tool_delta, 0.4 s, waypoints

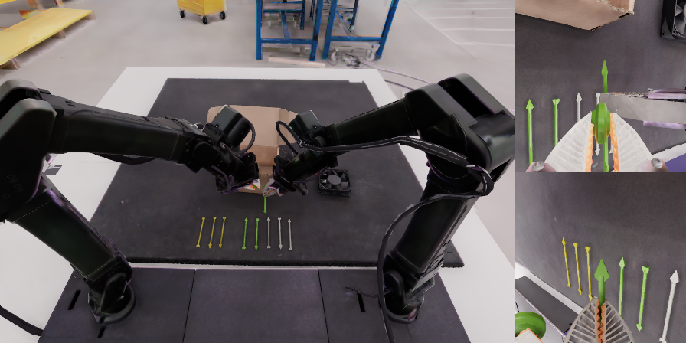R 28 530 476, -67 74 1, 74 67 -4, 2. L -6 495 468, 49 81 32, 86 -51 -3, 9. Camera 629, 0 69 72, 100 0 0

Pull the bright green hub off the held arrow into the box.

R452514542456515497498 L599500539533497518491
